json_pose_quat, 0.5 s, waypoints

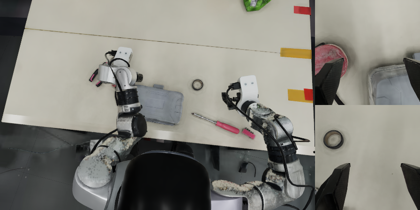R 312 -213 99, 60 20 -77, 30 -95 -1, 60. L 338 139 62, 34 -20 -92, -10 -98 18, 70. Camera 96 16 755, 21 2 -98, 14 -99 1
{"right": {"position": [0.312, -0.213, 0.099], "rotation": [0.055, -0.931, -0.143, -0.332], "gripper": 0.060}, "left": {"position": [0.338, 0.139, 0.062], "rotation": [0.099, 0.979, -0.032, 0.177], "gripper": 0.070}}

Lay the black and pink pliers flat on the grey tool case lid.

{"right": {"position": [0.312, -0.212, 0.099], "rotation": [0.055, -0.931, -0.144, -0.332]}, "left": {"position": [0.343, 0.257, 0.062], "rotation": [0.075, 0.942, -0.226, 0.238]}}
